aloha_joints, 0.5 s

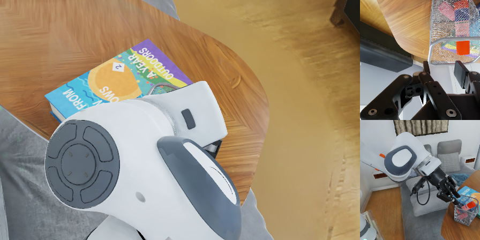R joints -50 -18 7 -141 -43 158 66, 421 -400 166, 29 -63 -72, 94 34 8, 39. Camera 119 -84 760, 42 -43 -80, -71 -70 0
[-0.865, -0.310, 0.130, -2.454, -0.758, 2.760, 1.157, 0.45]

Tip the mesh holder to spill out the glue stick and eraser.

[-0.939, -0.200, 0.142, -2.423, -0.896, 2.840, 1.263, 0.45]
